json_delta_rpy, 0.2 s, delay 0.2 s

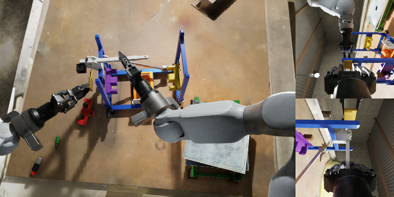R 588 185 305, 79 61 -3, 1 4 100, 12. L 463 276 307, 62 -78 -1, -2 0 -100, 30. Camera 156 56 1149, 32 3 -95, 8 -100 0

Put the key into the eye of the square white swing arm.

{"right": {"grip": 0.00}, "left": {"position": {"x": 0.1, "y": 0.0, "z": 0.5}, "rotation": {"roll": 0.1, "pitch": -0.1, "yaw": -0.1}, "grip": 0.00}}
